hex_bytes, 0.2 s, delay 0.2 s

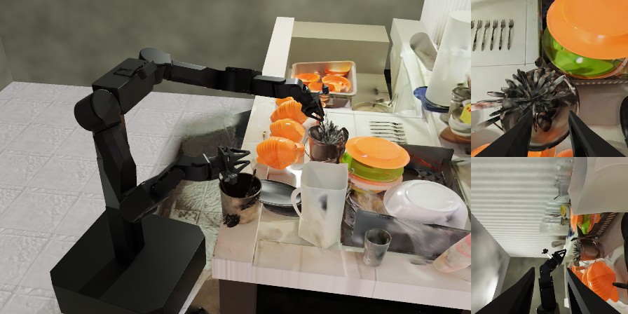R 38 893 1302, 92 -1 38, 1 100 0, 36. L 361 978 1729, 68 72 -16, -22 -1 -98, 39. Camera 1189, 0 56 83, 100 0 0

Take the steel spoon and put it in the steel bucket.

800800800800800800A3A8128027F180B7F780499A
